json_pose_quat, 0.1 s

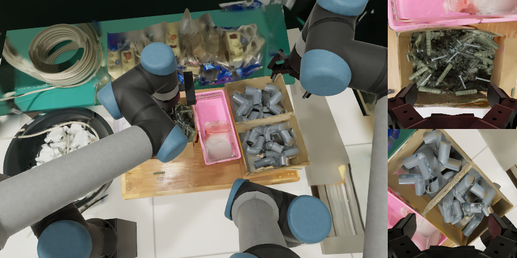R 335 -309 306, -1 0 -100, -65 -76 1, 85. L 361 24 159, 0 0 -100, -100 -1 0, 85. Camera -9 -24 933, 37 -2 -93, -10 -99 -1
{"right": {"position": [0.335, -0.309, 0.306], "rotation": [0.001, 0.938, -0.348, -0.006], "gripper": 0.085}, "left": {"position": [0.361, 0.024, 0.159], "rotation": [0.002, -0.711, 0.703, 0.000], "gripper": 0.085}}

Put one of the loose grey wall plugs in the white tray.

{"left": {"position": [0.363, 0.025, 0.153], "rotation": [0.002, -0.667, 0.745, 0.000], "gripper": 0.045}}
